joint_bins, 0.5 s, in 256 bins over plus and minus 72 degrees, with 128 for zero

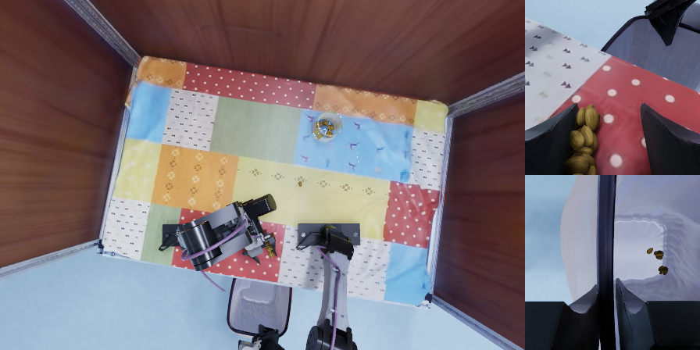R joints 158 136 82 -28 40 73, -361 8 -74, 14 64 -75, 99 -16 5, 12. L joints -67 113 20 22 89 70, -77 -19 16, -92 -40 -2, -40 92 0, 60. Camera 151 -5 869, 6 0 -100, -1 -100 0

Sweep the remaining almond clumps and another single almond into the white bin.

128 128 128 128 128 128 0 102 132 136 134 128 118 175
